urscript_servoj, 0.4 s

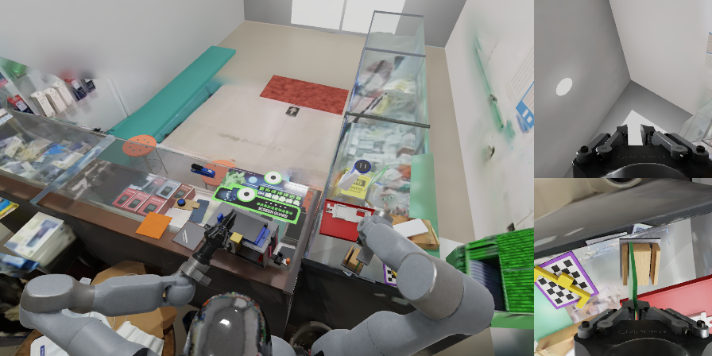R joints -75 -66 11 117 3 19 -24, 400 -471 167, 30 -24 -92, 62 78 0, 5. L joints 147 30 -76 -130 -17 5 -59, 483 31 313, 72 -61 34, -9 -57 -81, 17. Camera -105 -49 1154, 67 -5 -74, -6 -100 1
servoj([-1.3175, -1.1520, 0.1982, 2.0476, 0.0610, 0.3376, -0.4240]) # right
rq_move(243) # right
servoj([2.5641, 0.5153, -1.3237, -2.2622, -0.2984, 0.0900, -1.0307]) # left
rq_move(211) # left

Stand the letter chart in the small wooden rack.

servoj([-1.3636, -1.1300, 0.1998, 2.0622, 0.0425, 0.2808, -0.4091]) # right
rq_move(255) # right
rq_move(210) # left
